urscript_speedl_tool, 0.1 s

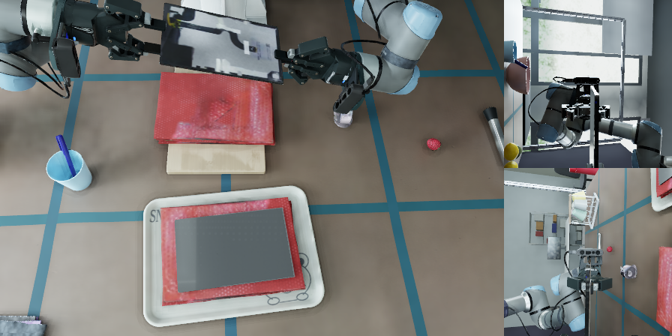R -151 524 509, 97 24 4, -24 97 -1, 60. L 85 574 519, -97 -24 -3, 24 -97 1, 6. Camera 799, 4 91 41, 100 -5 0

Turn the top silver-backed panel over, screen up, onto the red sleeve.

speedl(in_tool([0.001, -0.009, -0.003, 0.00, 0.00, 0.00]), a=5) # right
rq_move(196) # right
speedl(in_tool([0.000, 0.000, 0.000, 0.00, 0.00, 0.00]), a=5) # left
rq_move(254) # left
